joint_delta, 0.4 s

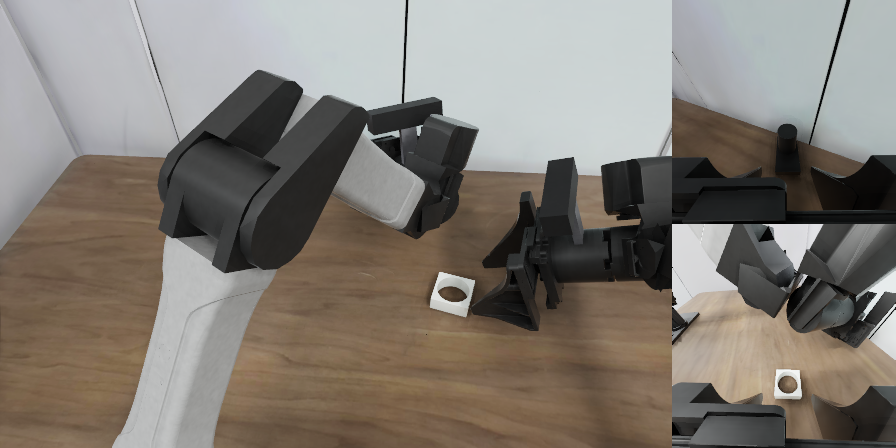R joints 12 99 43 10 -56 -41, 323 -54 44, 21 89 -40, 97 -23 0, 74. L joints -31 126 75 21 -51 -24, 511 84 45, 87 39 -31, 41 -91 0, 74. Camera -99 48 558, 70 14 -70, 14 -99 -5

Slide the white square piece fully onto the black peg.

R541551506613541567500 L515552537535515522500
